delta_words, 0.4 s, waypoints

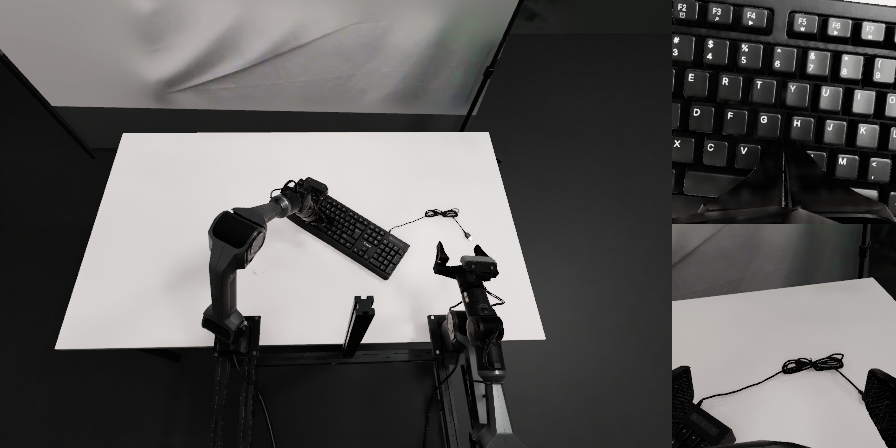R 344 873 375, -3 27 96, 99 13 -1, 100. L -48 1035 555, 17 94 29, 87 -1 -49, 0. Camera 1073, 2 89 45, 100 -2 0

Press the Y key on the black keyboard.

L right 16 up 22 away 21 tipaway 4 cw 1 tipright 2
